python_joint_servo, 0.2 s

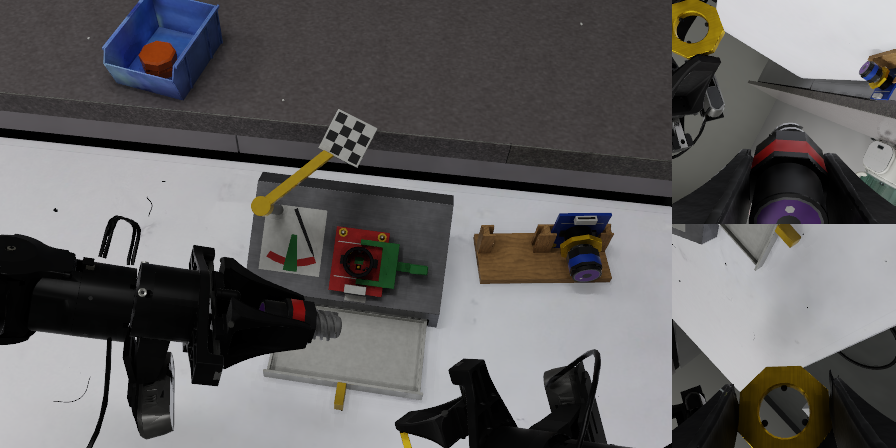R joints 19 70 -37 59 44 31, 219 -81 176, 23 71 -66, -64 -40 -66, 45. L joints -14 90 -49 -86 59 -92, 290 41 224, 20 -92 -34, 85 34 -41, 34. Camera 18 -46 758, 57 10 -81, 18 -98 0
right.servo_j([0.329, 1.228, -0.646, 1.024, 0.771, 0.535])
right.gripper.move(0.045)
left.servo_j([-0.251, 1.564, -0.850, -1.503, 1.026, -1.600])
left.gripper.move(0.034)

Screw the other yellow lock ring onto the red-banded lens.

right.servo_j([0.278, 1.397, -0.739, 1.236, 0.932, 0.539])
right.gripper.move(0.000)
left.gripper.move(0.000)
